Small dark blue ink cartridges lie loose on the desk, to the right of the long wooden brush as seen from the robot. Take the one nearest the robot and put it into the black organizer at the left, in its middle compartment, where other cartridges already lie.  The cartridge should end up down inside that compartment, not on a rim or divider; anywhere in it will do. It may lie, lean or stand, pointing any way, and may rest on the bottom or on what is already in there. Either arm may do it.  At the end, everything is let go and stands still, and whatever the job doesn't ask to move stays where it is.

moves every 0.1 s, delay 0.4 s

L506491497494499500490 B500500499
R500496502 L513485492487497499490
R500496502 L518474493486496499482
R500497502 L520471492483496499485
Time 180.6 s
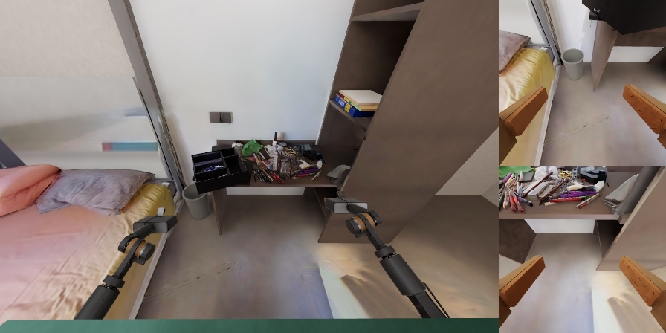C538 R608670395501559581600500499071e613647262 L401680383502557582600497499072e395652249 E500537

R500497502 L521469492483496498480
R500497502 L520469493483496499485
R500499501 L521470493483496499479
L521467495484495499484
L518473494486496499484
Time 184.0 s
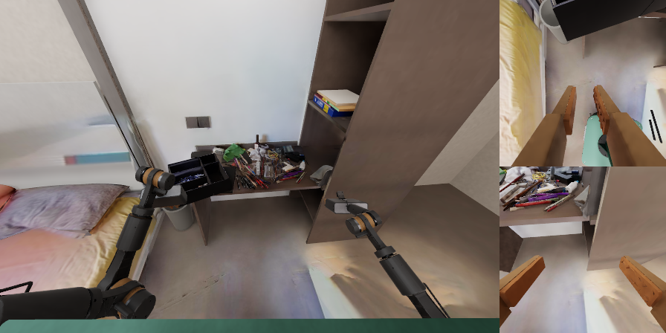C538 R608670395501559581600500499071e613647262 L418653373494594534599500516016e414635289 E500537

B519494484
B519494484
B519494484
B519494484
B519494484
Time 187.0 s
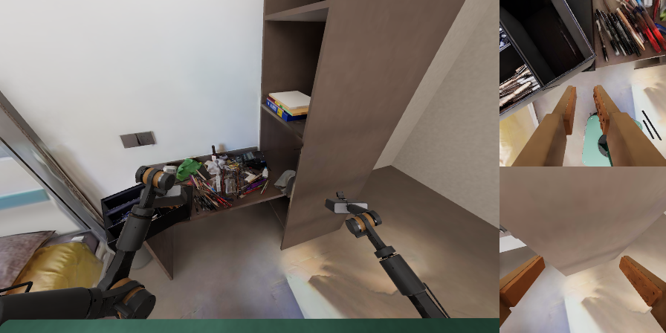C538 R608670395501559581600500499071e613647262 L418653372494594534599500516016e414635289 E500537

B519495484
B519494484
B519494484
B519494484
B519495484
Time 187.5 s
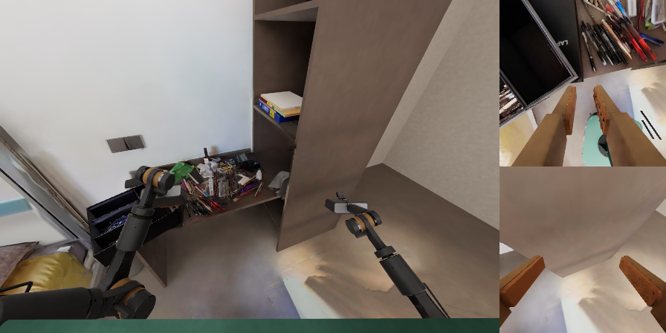C538 R608670395501559581600500499071e613647262 L418653372494594534599500516016e414635289 E500537

B519495484
B519495484
B518495484
B518495484
B518495484
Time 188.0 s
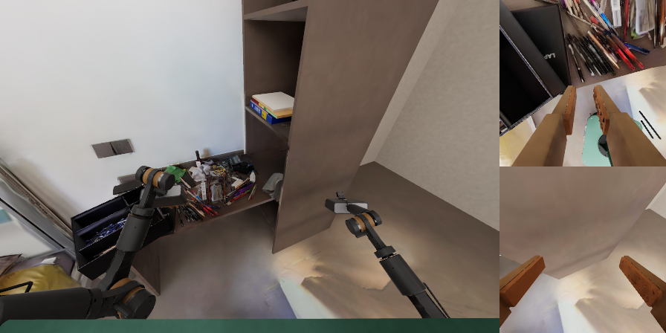C538 R608670395501559581600500499071e613647262 L418653372494594534599500516016e414635289 E500537

B519495484
B519494484
B519494484
B519494484
B519495484
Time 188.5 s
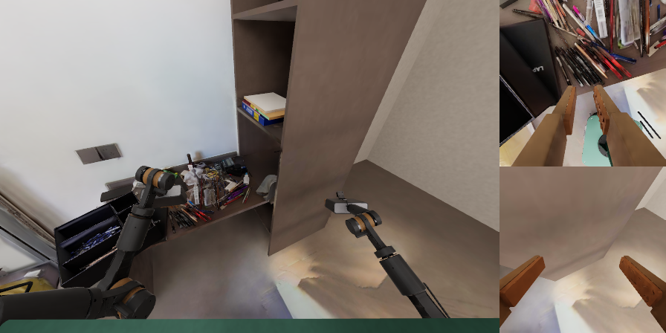C538 R608670395501559581600500499071e613647262 L418653372494594534599500516016e415635289 E500537

B519495484
B519495484
B519495484
B519495484
B518495484
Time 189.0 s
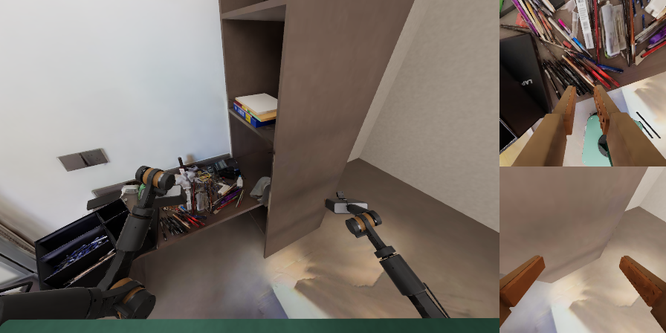C538 R608670395501559581600500499071e613647262 L418653372494594534599500516016e414635289 E500537

B518495484
B518495484
B519495484
B519495483
B519495483
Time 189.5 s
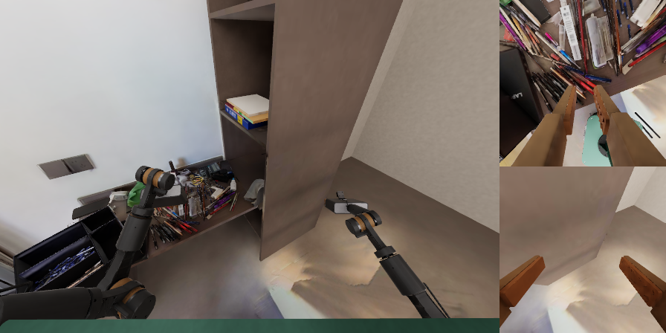C538 R608670395501559581600500499071e613647262 L418653372494594534599500516016e414635289 E500537

B519494484
B519494484
B519495484
B519495484
B519495484
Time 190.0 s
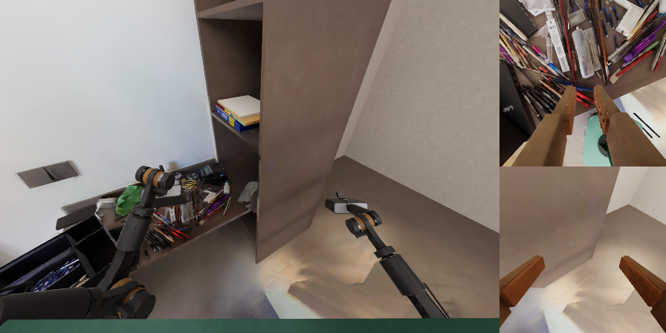C538 R608670395501559581600500499071e613647262 L418653372494594534599500516016e414635289 E500537

B519495484
B518495484
B518495484
B518495484
B514496488
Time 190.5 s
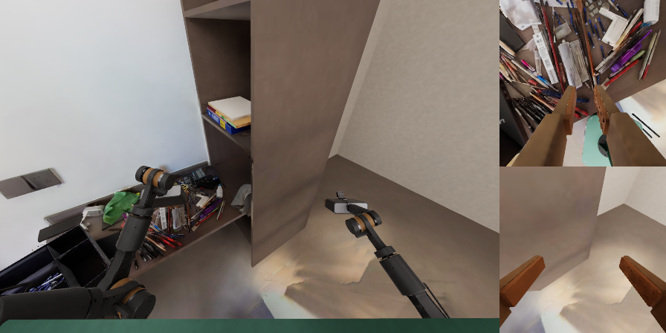C538 R608670395501559581600500499071e613647262 L418653372494594534599500516016e414635289 E500537

B509498493
B505499496
hold
hold
hold
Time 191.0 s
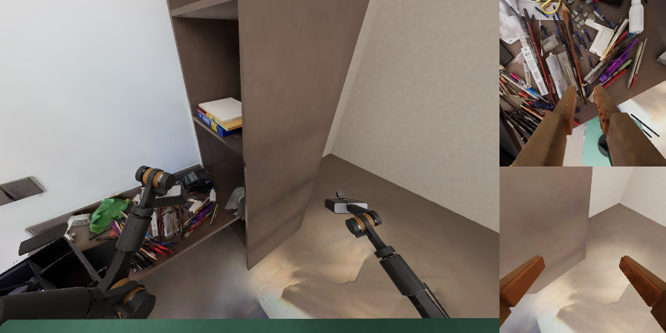C538 R608670395501559581600500499071e613647262 L418653372494594534599500516016e414635288 E500537

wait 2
L501501502e500499501
L503505507499499499500e499497505
L505511512497499499500e497493510
L507515516495499500500e496490514
L507520518494498499500e494487517
L506522519493497499500e493485519
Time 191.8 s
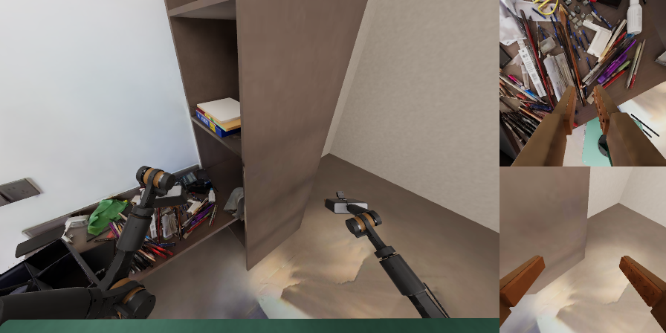C538 R608670395501559581600500499071e613647262 L420654373495594533599500516016e414634290 E500537

L504526517492495499500e493482520
L501526516492494498500e493481520
L498526512491493498500e493480520
L496524509491492497500e493480519
L494522506492491497500e494481517
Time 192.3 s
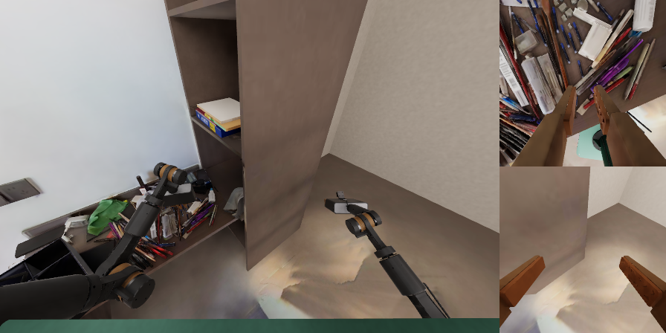C538 R608670395501559581600500499071e613647262 L424666383496598521598499521016e411628298 E500537

L493519503493491498500e494483514
L493515501494492499500e495485511
L493510501496494499500e496489509
L496505501498497499500e498494505
Le499497502
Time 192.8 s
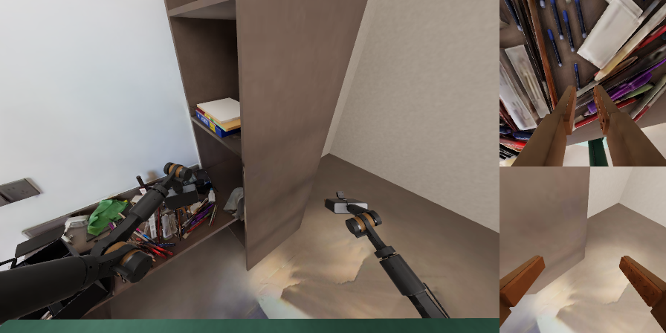C538 R608670395501559581600500499071e613647262 L422680386499600505593499536016e408619307 E500537

hold
hold
hold
hold
L500501500
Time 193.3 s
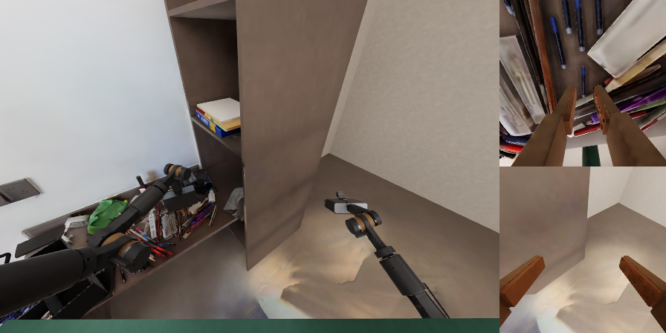C538 R608670395501559581600500499071e613647262 L420683387500600500591499542016e407615310 E500537

L499502501
L499503501
L499504501
L500503501
L500502501
L499503501
L499504501
L500503501
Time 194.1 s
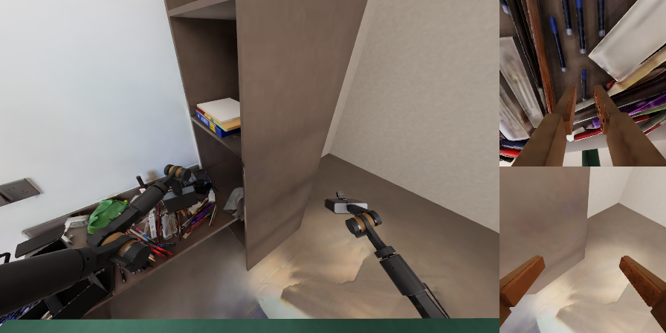C538 R608670395501559581600500499071e613647262 L420685387500600500591499542016e407615310 E500537

L500502501
L499503501
L500504501
L500504501
L500503500
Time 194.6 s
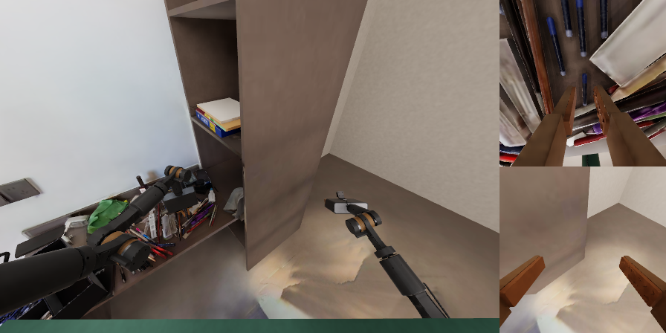C538 R608670395501559581600500499071e613647262 L420687388500600500591500542016e407614311 E500537

L500503500
L500503500
L500503500
L500503500
L500502500
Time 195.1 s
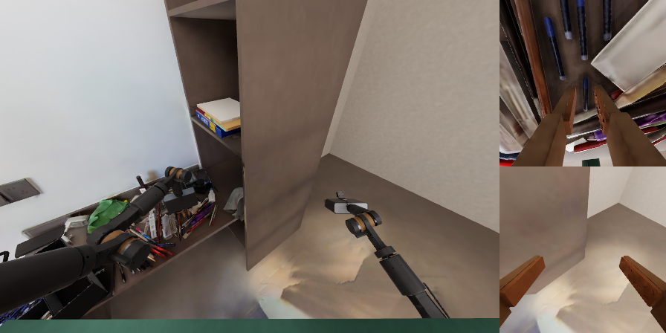C538 R608670395501559581600500499071e613647262 L419688388500600501591499542016e407614311 E500537

L500503500
L500504500
L500502500
hold
hold
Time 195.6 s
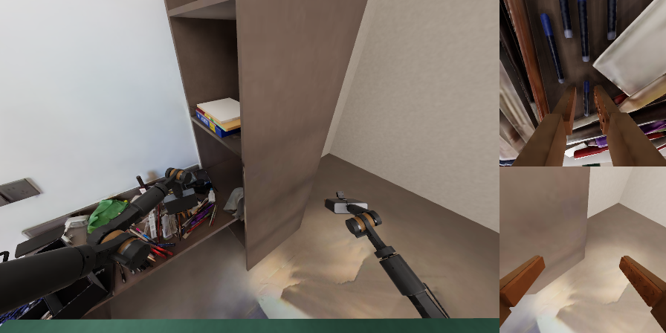C538 R608670395501559581600500499071e613647262 L419690388500600500591500542016e407613311 E500537

L500499500
L500498499
hold
hold
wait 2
L500500500
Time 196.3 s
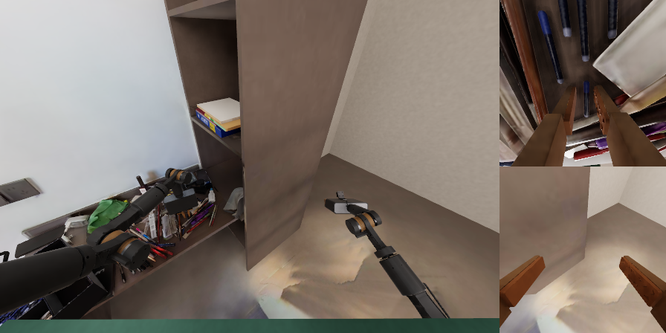C538 R608670395501559581600500499071e613647262 L419690388500600500591499542016e407614311 E500537

L500501500
L500502500
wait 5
L500500500500500500495
L500500500500500500495
L500500500500500500495
L500500500500500500495
L500500500500500500495
L500500500500500500495
hold
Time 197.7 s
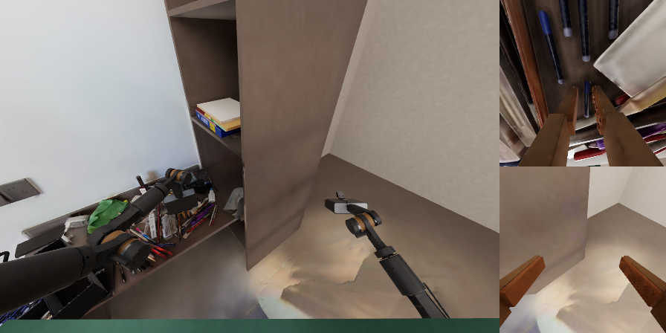C538 R608670395501559581600500499071e613647262 L419690388500600501591500542010e407614311 E500537

hold
hold
hold
L500500500500500500506
hold
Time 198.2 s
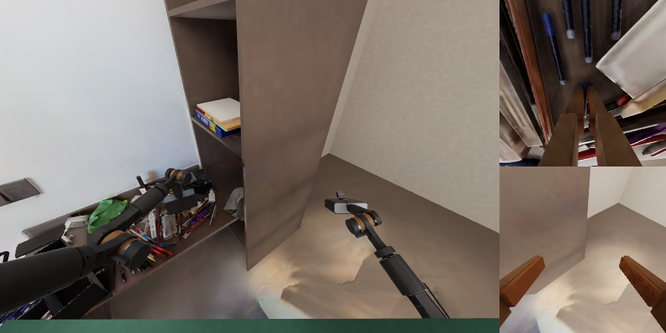C538 R608670395501559581600500499071e613647262 L419690388500600501591500542003e406615310 E500537

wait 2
L498486498
L496472495
L484470482501497500500
L472470472502495501500
L468475466501495501500
L467475465501495501500
L467474464502494501500
L467474465502494501500
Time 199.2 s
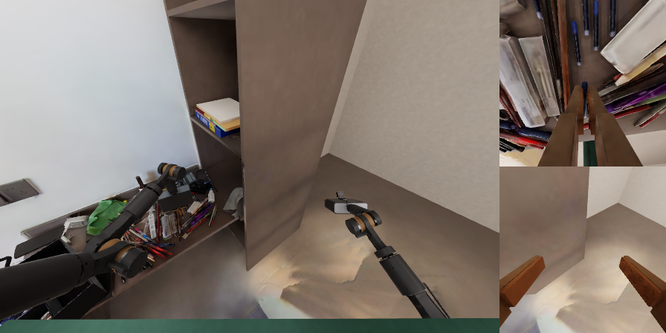C538 R608670395501559581600500499071e613647262 L413677381500600502589500545003e402621305 E500537

L467473466502495501500
L467473466501495501500
L467473466501495501500
L467473466502495501500
L467472466502495501500
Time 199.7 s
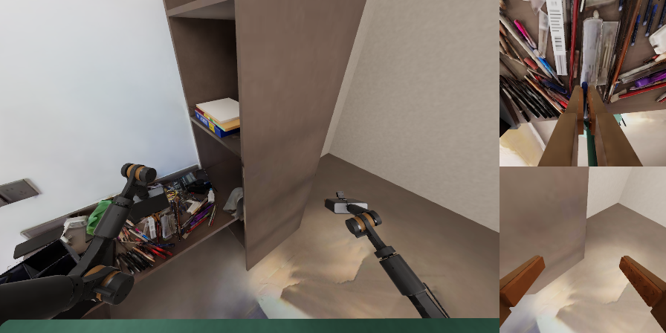C538 R608670395501559581600500499071e613647262 L394662361497600504584500554003e393632294 E500537

L467472466502495501500
L467472466502495501500
L467473466501494501500
L470475470502495501500
L473478474502496501500
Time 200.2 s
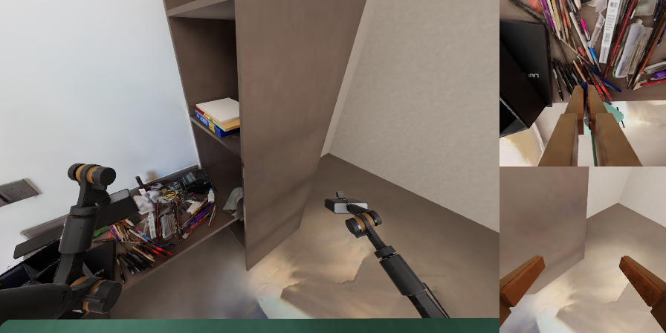C538 R608670395501559581600500499071e613647262 L376647343495600506579500561003e385634288 E500537

L485488486
L497497498
hold
hold
hold
